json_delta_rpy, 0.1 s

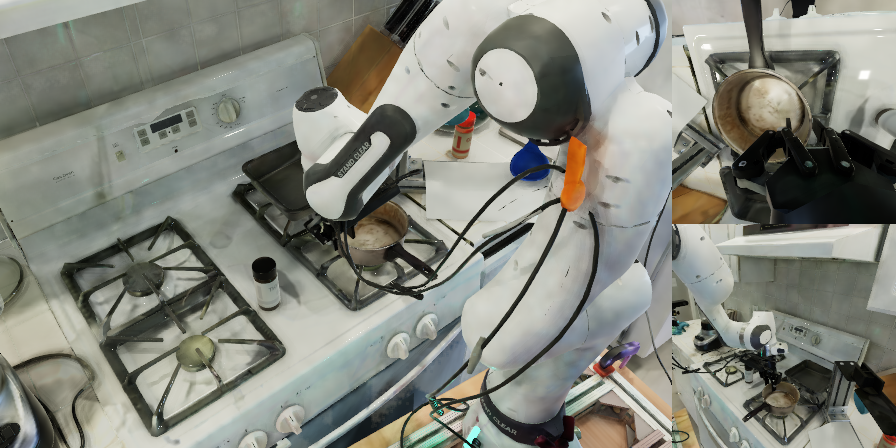R 442 51 65, 4 -16 -99, -12 98 -16, 41. Camera -271 481 884, 63 -37 -68, -51 -86 0

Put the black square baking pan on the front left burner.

{"arm": {"position": {"x": 12.8, "y": 5.6, "z": 10.5}, "rotation": {"roll": -1.3, "pitch": -0.2, "yaw": 0.0}, "grip": 0.52}}
